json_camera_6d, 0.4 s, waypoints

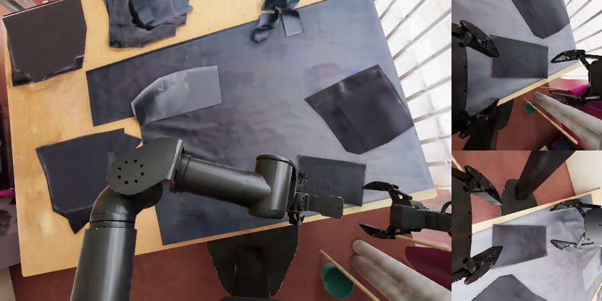R 425 175 722, -40 4 92, 14 -98 10, 105. L 253 151 744, 50 15 85, -13 99 -9, 105. Camera 815, -11 -11 -99
{"right": {"position": [0.425, 0.175, 0.722], "rotation": [-0.906, -0.169, -0.389, 0.140, -0.985, 0.104], "gripper": 0.105}, "left": {"position": [0.253, 0.151, 0.744], "rotation": [0.856, 0.064, -0.513, -0.129, 0.987, -0.093], "gripper": 0.105}}

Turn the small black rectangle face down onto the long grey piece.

{"right": {"position": [0.427, 0.174, 0.723], "rotation": [-0.908, -0.166, -0.385, 0.139, -0.985, 0.098], "gripper": 0.065}, "left": {"position": [0.253, 0.152, 0.746], "rotation": [0.857, 0.068, -0.510, -0.138, 0.985, -0.100], "gripper": 0.065}}
